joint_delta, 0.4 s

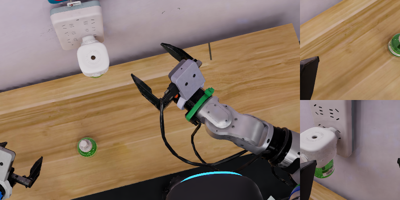R joints -43 -36 46 -19 54 18 -21, 336 52 280, 71 70 -10, 70 -72 -1, 80. L joints 19 47 27 6 -23 14 -57, 196 331 148, 71 -32 -63, -42 -91 -1, 80. Camera 70 68 1067, 24 -1 -97, -6 -100 0

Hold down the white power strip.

R443535588425568539312500
